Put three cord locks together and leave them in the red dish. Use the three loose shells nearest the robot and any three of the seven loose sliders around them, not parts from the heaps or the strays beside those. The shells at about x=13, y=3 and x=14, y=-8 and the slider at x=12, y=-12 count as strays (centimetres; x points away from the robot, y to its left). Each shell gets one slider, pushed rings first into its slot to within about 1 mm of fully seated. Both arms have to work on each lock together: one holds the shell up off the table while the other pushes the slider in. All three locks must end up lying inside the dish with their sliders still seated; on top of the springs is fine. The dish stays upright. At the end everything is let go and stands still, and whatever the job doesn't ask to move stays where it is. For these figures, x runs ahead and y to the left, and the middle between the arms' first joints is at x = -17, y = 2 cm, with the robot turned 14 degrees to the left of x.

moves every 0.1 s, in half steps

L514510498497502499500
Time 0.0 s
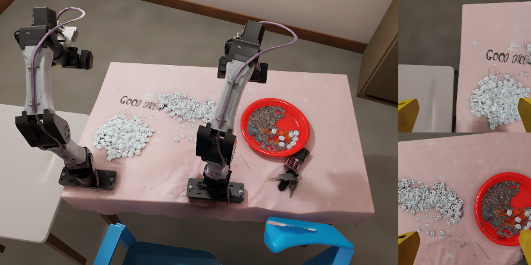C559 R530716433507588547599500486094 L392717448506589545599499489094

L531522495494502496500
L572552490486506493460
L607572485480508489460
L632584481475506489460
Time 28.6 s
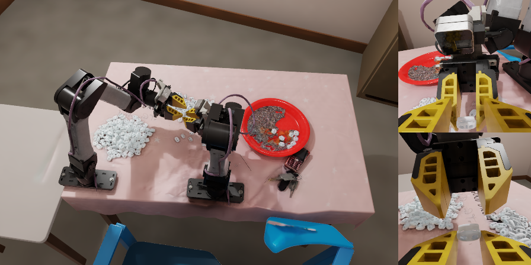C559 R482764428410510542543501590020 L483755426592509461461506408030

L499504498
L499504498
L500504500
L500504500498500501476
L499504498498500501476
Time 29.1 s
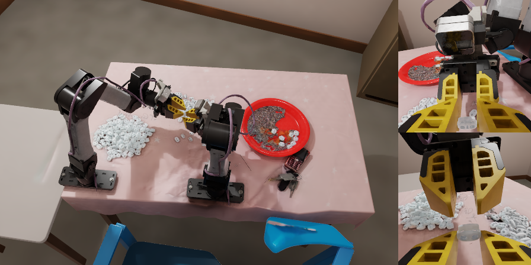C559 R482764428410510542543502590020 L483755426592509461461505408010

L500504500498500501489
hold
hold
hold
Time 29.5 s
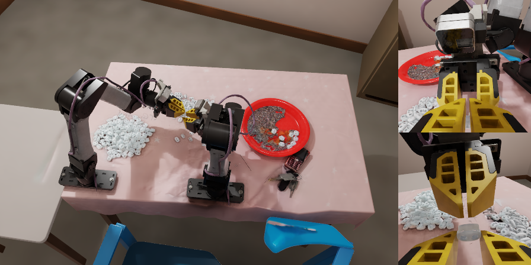C559 R482764428410510542543502590020 L483756426592509461461505408003

L499504498
L499508498
L499516498
L501520497
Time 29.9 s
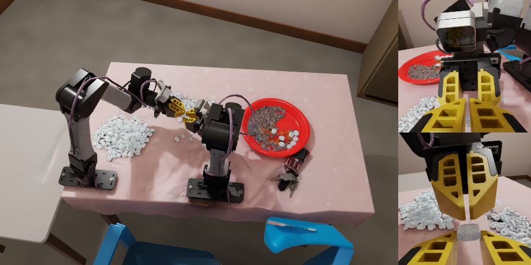C559 R482764428410510542543502590020 L483757426592509461461505408003

L499522498
L498520496
L498520495
L498524495
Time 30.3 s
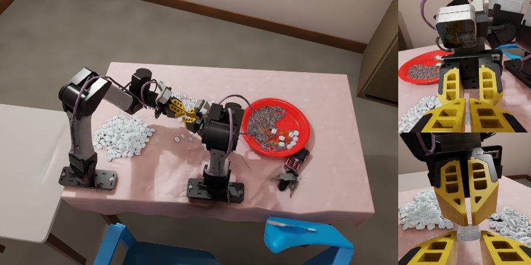C559 R482764428410510543543502590020 L484758426592508461460507409003

L498528495495498504500
L498532495494498505500
L496536495494496507500
R499496498 L496540495492496508500
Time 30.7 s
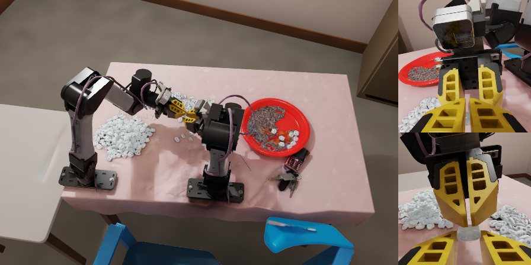C559 R482765428410511543544503590020 L484759426591507460459509409003

R499494498 L496540495491496510500
R499494498 L496542495491496510500
R500494500 L496536495491494510500
R500494500 L496534495491494509500
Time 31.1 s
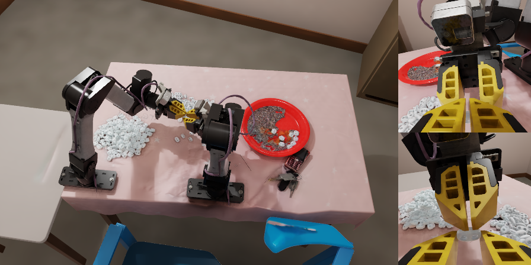C559 R482765428410511543544503590020 L484760426591507459459510409003

R500494500 L496534495491494509500
R500494500 L496534495491494510500
R500494500 L496532495490494511500
R500494500 L496532495488494512500
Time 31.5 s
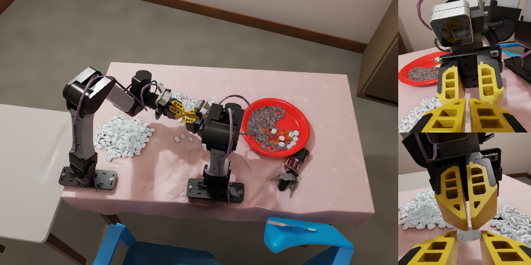C559 R482765428410511543544504590020 L484760426591506459459511409003

R500494500 L495518494488496512500
R501492502 L496504495490496511500
R501492502507498501500 L496488495491496509500
R501492502507498501500 L496474495492496508500
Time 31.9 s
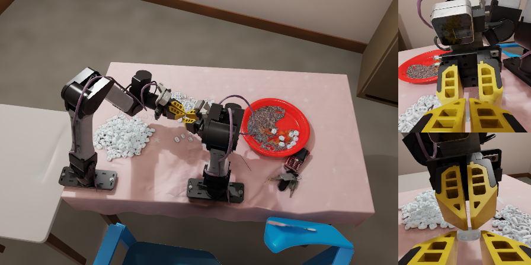C559 R482765427410510542543504590020 L483760426591508460459508409003

R502494504 L497470497494498507500
L497468497
R502504504 L497472499
R502508505493504499500 L501476502
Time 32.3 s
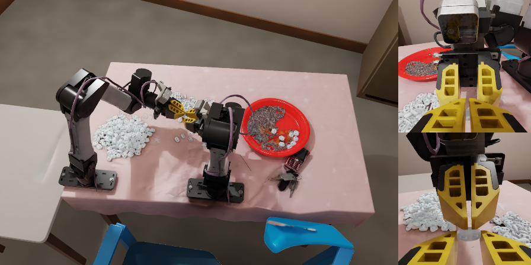C559 R481763427409508540540500592020 L483758425592510461461502408003

R502510505493506499500 L501478502
R502510505493506499500 L501478502505500496500
R503508507497506497500 L501476502506500495500
R503508507497506497500 L501476502506500495500
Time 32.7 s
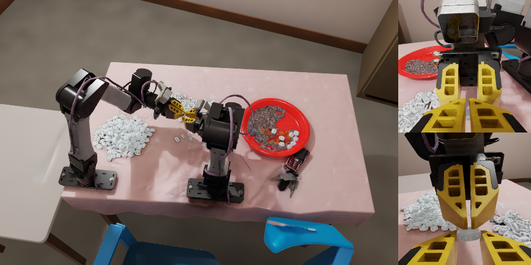C559 R481763427409508540540501591020 L483758425592511462461501408003

R504506505497504497500 L500476500506502495500
R503506503 L500476500506502493500
R500506500 L501478502508502492500
R498508496 L501480502508502492500
